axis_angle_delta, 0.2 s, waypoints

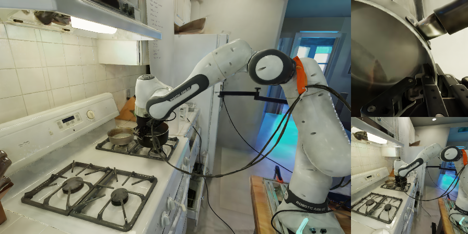R 716 -77 106, 18 -20 -96, 15 97 -17, 5. Camera 322 636 520, 28 -90 -33, -95 -31 4

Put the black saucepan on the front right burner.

position: -1.9 -2.8 0.5; rotation: 0.59 0.09 0.80 8.4; gripper: 0.0
